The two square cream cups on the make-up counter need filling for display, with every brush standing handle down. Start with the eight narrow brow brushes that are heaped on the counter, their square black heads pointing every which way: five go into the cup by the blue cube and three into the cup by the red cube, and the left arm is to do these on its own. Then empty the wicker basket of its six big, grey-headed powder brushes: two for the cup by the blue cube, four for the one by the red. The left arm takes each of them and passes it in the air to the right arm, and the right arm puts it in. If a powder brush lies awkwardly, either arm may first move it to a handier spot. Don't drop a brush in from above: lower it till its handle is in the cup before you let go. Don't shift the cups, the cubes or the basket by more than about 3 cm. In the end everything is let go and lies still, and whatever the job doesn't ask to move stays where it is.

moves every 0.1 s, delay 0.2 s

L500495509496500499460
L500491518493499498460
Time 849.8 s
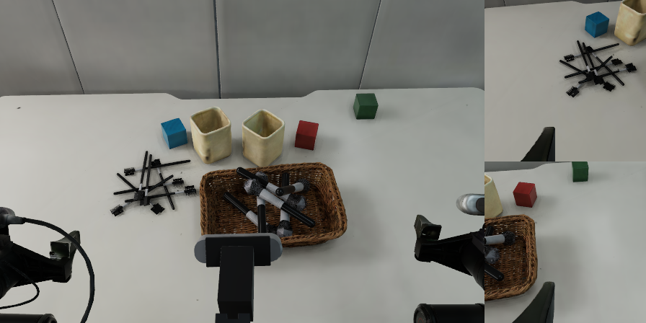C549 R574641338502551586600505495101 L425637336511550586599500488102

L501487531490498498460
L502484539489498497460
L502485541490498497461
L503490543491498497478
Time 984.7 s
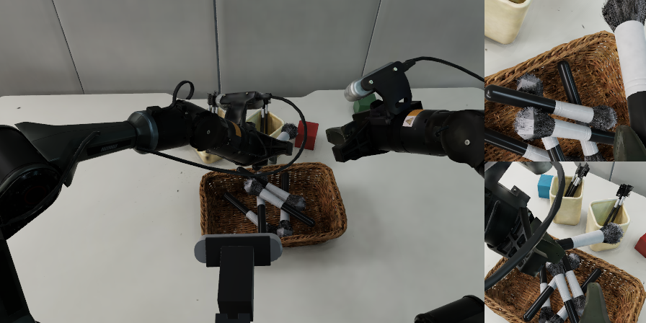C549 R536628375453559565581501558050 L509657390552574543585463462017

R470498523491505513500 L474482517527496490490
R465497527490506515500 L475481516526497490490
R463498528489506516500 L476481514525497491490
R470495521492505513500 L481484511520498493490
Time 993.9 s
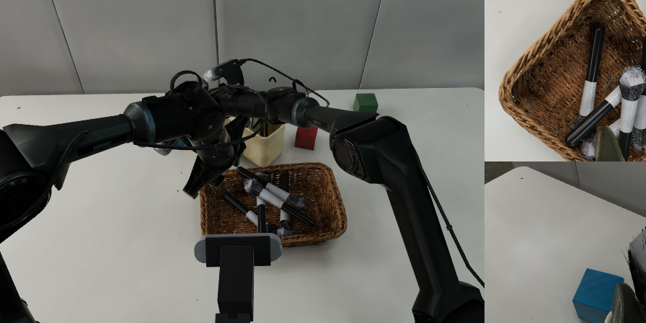C549 R471674443424541550561522576017 L489660382511595529557470576040

R504514502 L494508496497497508500
R504513502 L494508497497497507500
R504512502 L494507497498498506500
R504510502 L494507497498499506500
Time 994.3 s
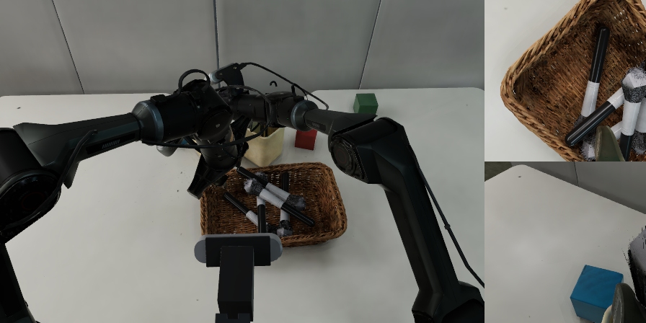C549 R471676443424540550561522576017 L489660382508596528555473579040

R504508502 L494506497499500506500
R504507502 L494506498499500506500
R504507502 L495505498499500505500
R504506502 L496503499
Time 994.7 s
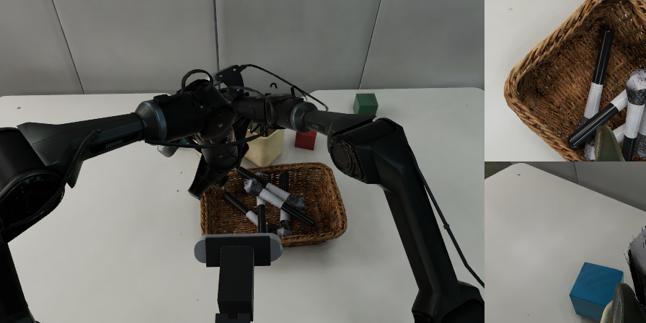C549 R471678443424541550562522576017 L489661382506596527555475580040

R503504501 L498501500
hold
R499499499
R498498498
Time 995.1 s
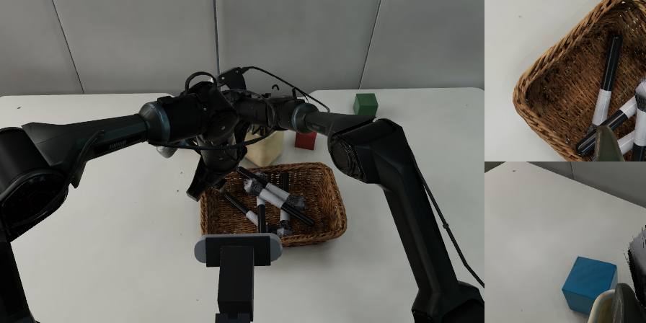C549 R472680444424541551562522575017 L487662381502597526556477580040

R498498498
R498498498
R499498499
hold
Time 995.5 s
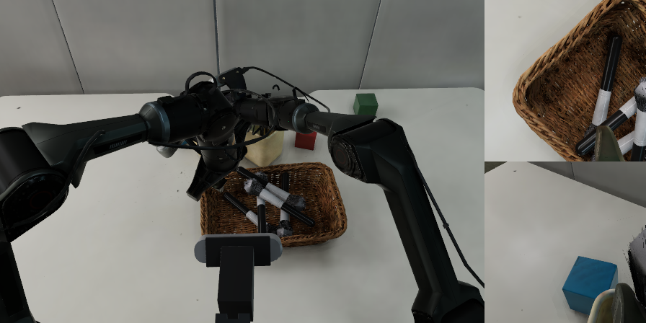C549 R472680444424541550562522575017 L487662381502597526556477580040

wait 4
R499499499500500500518
R500498499500500500518
R500498499500500500514
R501498500
R506491496
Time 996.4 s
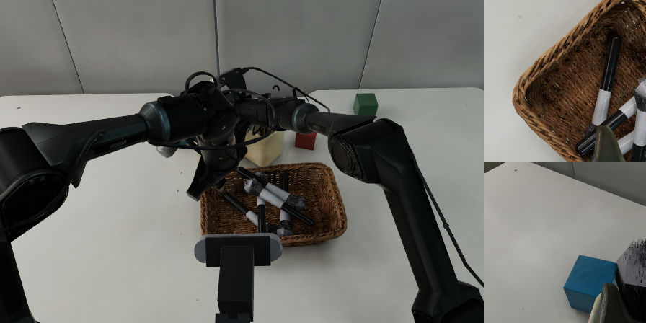C549 R472680444424541550562522575033 L487662381502597526556477580040

R512484492
R518474488
R522467487
R520469489
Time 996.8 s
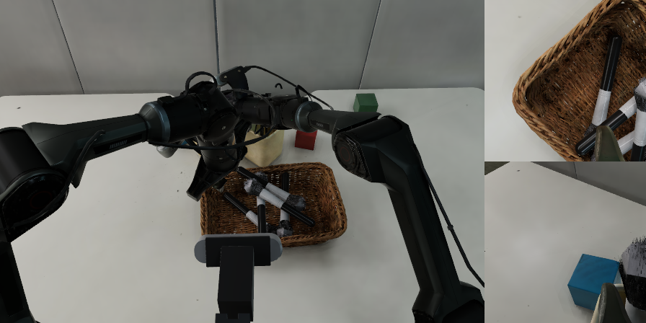C549 R474677442424542550562523575034 L487662381502597526556477580040

R518469488501499500516
R516468485501498499516
R516466483501498499509
R512476488
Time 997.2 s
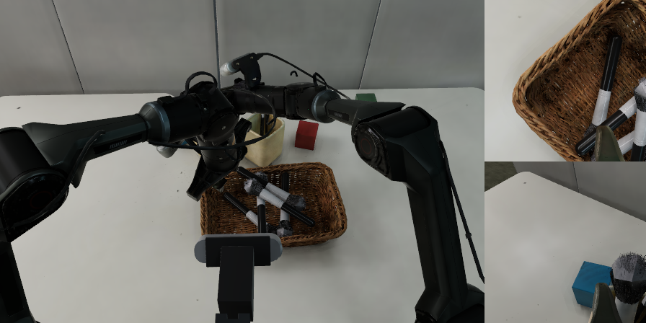C549 R480665438423540550561523576045 L487662381502597526556477580040

R513478487
R516478483500500497500
R519473479499499497500
R514479486
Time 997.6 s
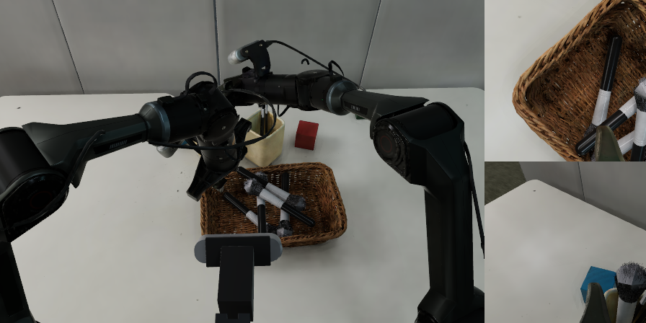C549 R484655433423540549560522577050 L487662381502597526556477580040

R516480484500500497500
R519482480500500496500
R523479476499501495500
R517484484500501497500
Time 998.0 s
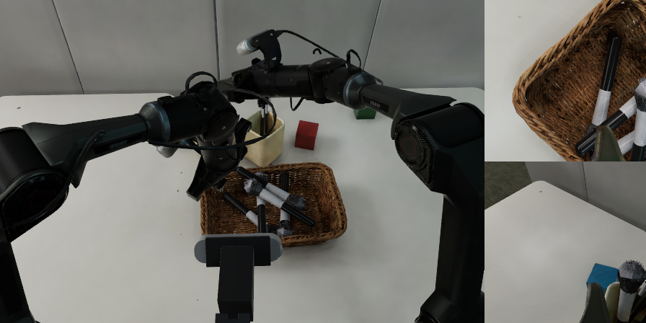C549 R488646426423541548560521578050 L487662381502597526556477580040

R519486483499501497500 L502503504
R522487479499501495500 L503506509501500499500
R526484474499502494500 L504508512
R519488482499502496500 L503506510
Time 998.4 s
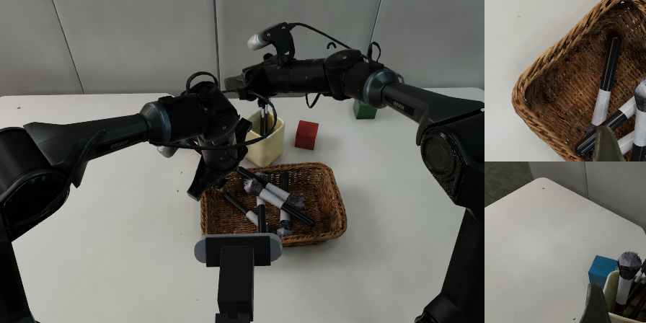C549 R494639419424544548560519577050 L488662381502597526556477580040

R521491481499503496500 L506508517503501497500
R524493478499503495500 L508511522504502496500
R529491473499504493500 L510514528505502496500
R522493481499503495500 L508510522504501497500
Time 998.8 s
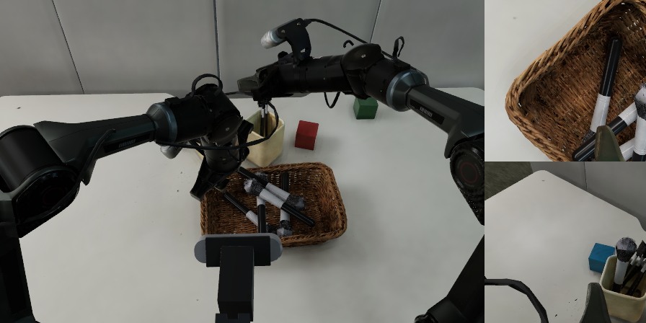C549 R501633411426547549562518576050 L489665384502597526555477580040

R523495481499504495500 L509510523504501497500
R526498478499505494500 L509512526504502497500
R531497473499506493500 L511515531505502497500
R523498482500505495500 L508511524504502497500
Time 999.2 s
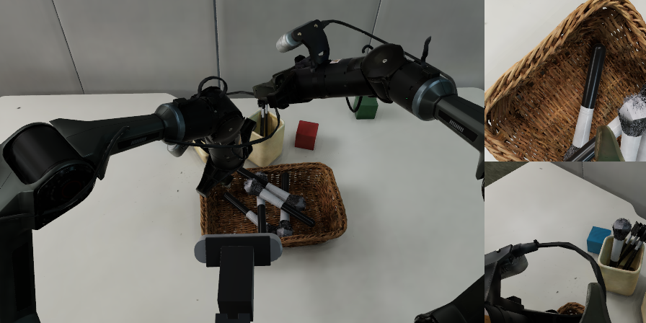C549 R508630402430551550564515575050 L491670391504596528555474579040

R524499482500505495500 L507508521504502497500
R527501479500506494500 L507507520504501497500
R532501474500508493500 L508508522504501497500
R524501482500506495500 L506506517503501498500
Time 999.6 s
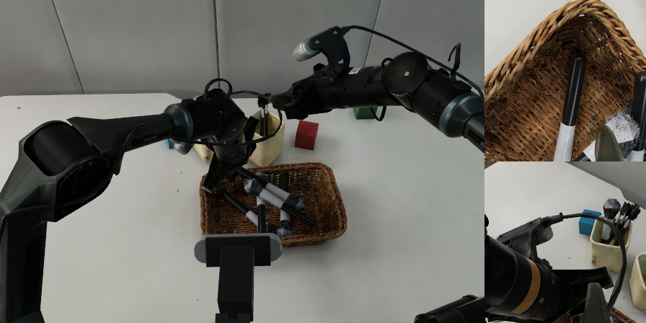C549 R516628394435555553568512572050 L493675397506595531555471578040

R524502483501507495500 L503502511502501498500
R525503482501507495500 L502498507
R526503481501507495500 L502497505
R523502484502506495500 L502497505
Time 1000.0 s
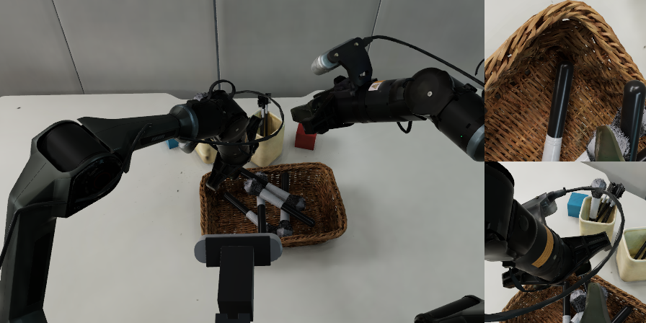C549 R524628386442558556573508567050 L494678401507594532555469578040

R516501491501505497500 L502498504
R513502494501505497500 L501498503
R512502495502504498500 L501499502
R511502495502504498500
